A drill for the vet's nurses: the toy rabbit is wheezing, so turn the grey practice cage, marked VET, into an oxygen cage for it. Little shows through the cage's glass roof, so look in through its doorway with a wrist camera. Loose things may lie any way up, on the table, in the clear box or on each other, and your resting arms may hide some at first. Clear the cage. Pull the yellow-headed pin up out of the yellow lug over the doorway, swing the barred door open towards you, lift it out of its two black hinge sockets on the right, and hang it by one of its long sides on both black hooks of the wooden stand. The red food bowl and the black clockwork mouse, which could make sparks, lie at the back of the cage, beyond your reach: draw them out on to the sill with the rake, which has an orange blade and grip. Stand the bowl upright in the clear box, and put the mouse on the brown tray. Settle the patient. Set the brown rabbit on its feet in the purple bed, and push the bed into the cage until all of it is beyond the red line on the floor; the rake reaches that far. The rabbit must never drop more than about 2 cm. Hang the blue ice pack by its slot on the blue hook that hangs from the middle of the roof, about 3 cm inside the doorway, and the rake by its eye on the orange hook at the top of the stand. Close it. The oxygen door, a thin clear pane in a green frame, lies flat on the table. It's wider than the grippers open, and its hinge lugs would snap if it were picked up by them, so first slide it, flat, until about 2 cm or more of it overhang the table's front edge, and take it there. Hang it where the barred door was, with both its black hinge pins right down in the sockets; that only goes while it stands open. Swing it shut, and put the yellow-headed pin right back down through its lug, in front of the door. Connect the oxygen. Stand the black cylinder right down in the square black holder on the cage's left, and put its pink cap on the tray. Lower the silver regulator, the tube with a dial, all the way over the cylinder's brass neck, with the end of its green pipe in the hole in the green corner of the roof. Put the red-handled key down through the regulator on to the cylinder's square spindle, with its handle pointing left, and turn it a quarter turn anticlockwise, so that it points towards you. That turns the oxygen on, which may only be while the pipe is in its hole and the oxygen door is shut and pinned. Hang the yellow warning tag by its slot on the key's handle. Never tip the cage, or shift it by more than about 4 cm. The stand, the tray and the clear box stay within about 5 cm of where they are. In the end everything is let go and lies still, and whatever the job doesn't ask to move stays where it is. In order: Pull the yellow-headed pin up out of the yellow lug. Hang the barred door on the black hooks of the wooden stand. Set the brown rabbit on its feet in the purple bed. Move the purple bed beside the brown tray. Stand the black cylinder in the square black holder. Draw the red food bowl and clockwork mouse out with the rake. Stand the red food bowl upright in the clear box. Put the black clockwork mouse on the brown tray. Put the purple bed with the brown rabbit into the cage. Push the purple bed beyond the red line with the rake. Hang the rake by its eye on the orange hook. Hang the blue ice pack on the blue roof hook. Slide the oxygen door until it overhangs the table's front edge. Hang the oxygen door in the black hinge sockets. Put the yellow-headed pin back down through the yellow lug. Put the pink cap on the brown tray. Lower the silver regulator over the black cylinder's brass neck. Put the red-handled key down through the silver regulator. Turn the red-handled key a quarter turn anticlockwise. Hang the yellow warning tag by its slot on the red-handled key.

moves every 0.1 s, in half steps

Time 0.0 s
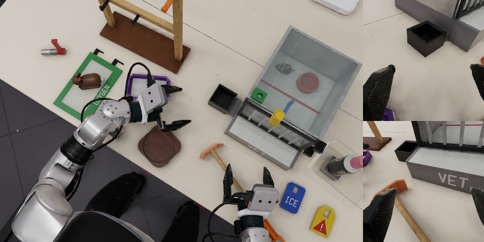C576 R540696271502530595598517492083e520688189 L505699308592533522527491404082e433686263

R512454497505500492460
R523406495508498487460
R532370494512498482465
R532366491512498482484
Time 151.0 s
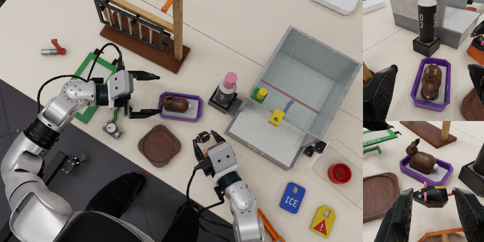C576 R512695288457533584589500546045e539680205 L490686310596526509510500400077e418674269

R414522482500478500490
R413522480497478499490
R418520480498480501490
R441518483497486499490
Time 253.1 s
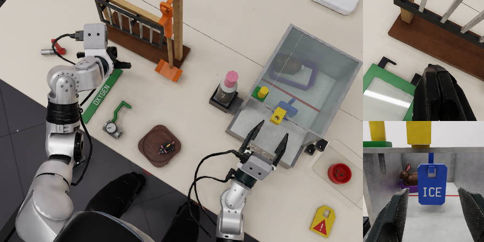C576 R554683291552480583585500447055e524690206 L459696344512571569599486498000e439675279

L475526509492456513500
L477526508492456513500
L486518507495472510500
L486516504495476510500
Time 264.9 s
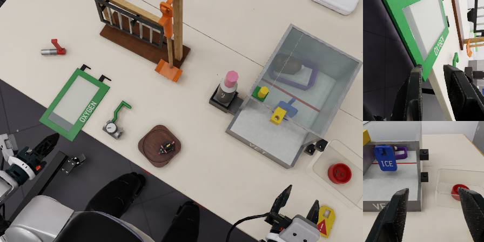C576 R564675255552520583585500447055e531669172 L425705290549542577549414516023e419679220

R507500496e507486496 L491522482510504460500
R507500496e507484496 L494520483511504459500
R508500497 L492518484509502466500
R507504496 L490514485507500474500
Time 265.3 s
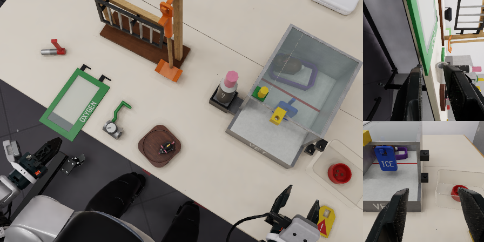C576 R564674255552520583585499447055e532667171 L426708288561521577524403507023e415679223

R507504496 L490512488506500480500
R505502497 L490510488504500481500
R505502497 L490510488504500481500
R505502497 L490510488504500481500
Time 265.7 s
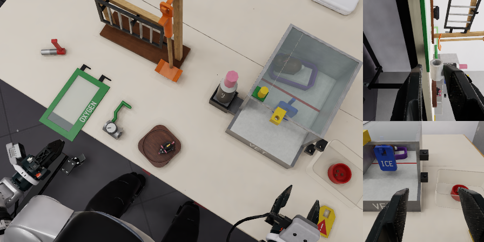C576 R564675255552520583585500447055e532667171 L426710287565509576510401503023e414679227

R505502497 L490512488504500481500
R505502497e505488497 L490512488504500481500
R505502497e505488497 L487510487501498487500
R505502497 L486506490
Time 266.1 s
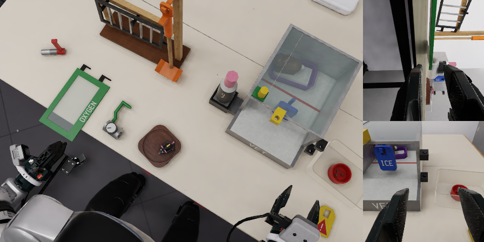C576 R564675255552520583585499447055e533666171 L427711287566499575499400499023e413680231

R506502498 L487502492
R505502497 L487500494
R503502498 L487500494
R503500498 L488500493
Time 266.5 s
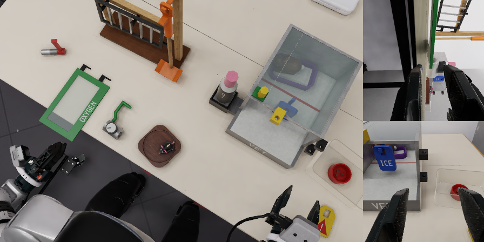C576 R564675254552520583585499447055e533666171 L427711286566499575498400500023e413680231

R503500498 L488502493
L490500495
L487500494
L487500494
L487500494
L488500493
L488502493
L488500496
L487502494
L487500494
L488500493
L490500495
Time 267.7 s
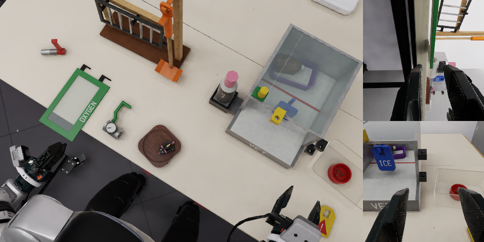C576 R565675254553520582584499446055e533666171 L427711286566499575498400500023e413680231

L490500495
L487500494
L487500494
L487500494
L487500494
L487500494
L487500494
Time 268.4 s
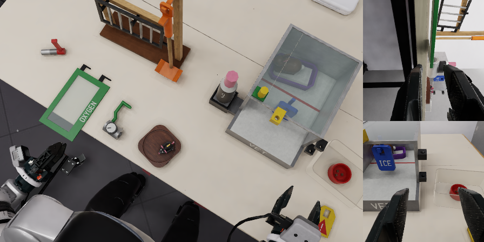C576 R565675254553520582584499446055e533666171 L426711286566499575499400500023e413680231

L490500495
L492500498
L494498499
L496500501
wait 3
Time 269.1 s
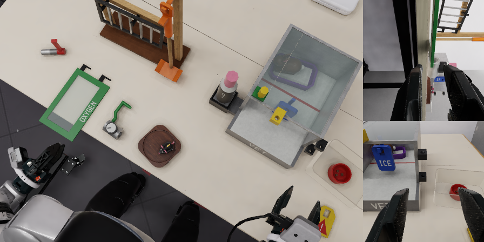C576 R565675254553520582584499446055e533666171 L425711286565500576499400500023e413680231

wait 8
L512500514
L524500530501502502500
L532496539
L533496536
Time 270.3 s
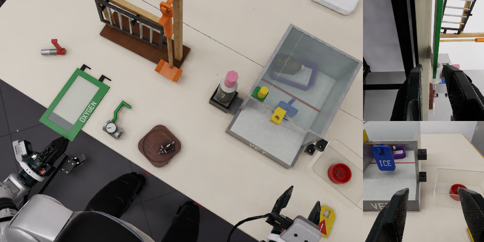C576 R565675254553520582584499446055e533666171 L429712290566501575501400500023e414681232

L529496529
L525496527
L515496516
L510496508
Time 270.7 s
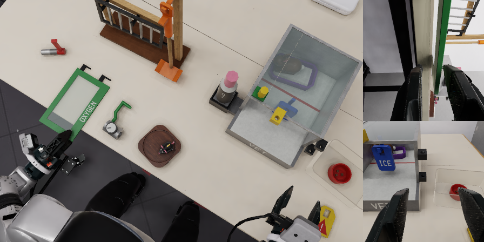C576 R565675254553520582584499446055e533666171 L432712294566501575502400500023e416683233

L507496503501502497477
L506496501501502497477
L506496501501502497489
L506502501
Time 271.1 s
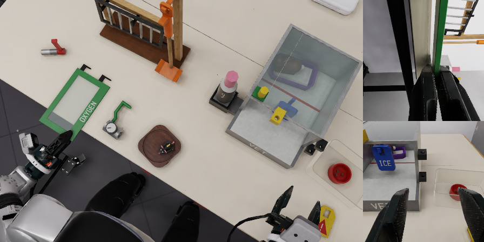C576 R565675254553520582584499446055e533666171 L432711294566500575501400500004e416683233

L506502501
L506502501
L504484499
L506466498
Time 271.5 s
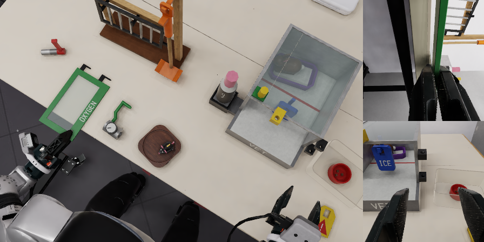C576 R565675254553520582584499446055e533666171 L432710294566502575502400501004e416683233

L506450501
L507440503
L506450506507500496497
L505468504507500496497
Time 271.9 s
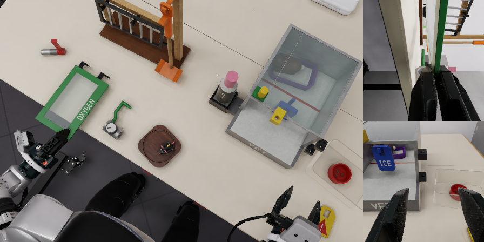C576 R565675254553520582584499446055e533666171 L432704294566503575502400502004e416682230

L504484502505500497497
L503488501505500497497
L504488502505500497497
L504488502505500497497
L504488502505500497497
L504488502505500497497
L504488502504500495497
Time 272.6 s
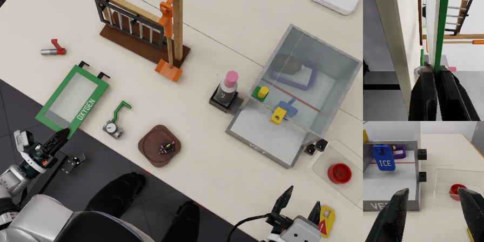C576 R565675254553520582584499446055e533666171 L432704294566503575502400502004e416682229

L504488502504500495497
L503490501
L501492502
L501492502
L501492502
L503494501
L501494502
L501492502
L501494502
L501494502
L501494502
L501494502
L501494502
L503494501
L501494502
